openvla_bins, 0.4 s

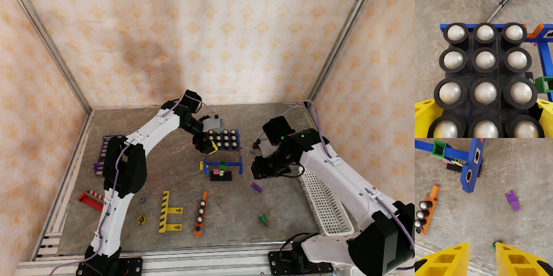R 177 120 742, -26 46 85, 94 -8 33, 24. L 28 5 878, 69 42 59, 1 81 -59, 83. Camera 833, 2 -62 -78

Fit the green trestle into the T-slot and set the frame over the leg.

128 128 128 128 128 128 65 128 132 133 128 128 128 115
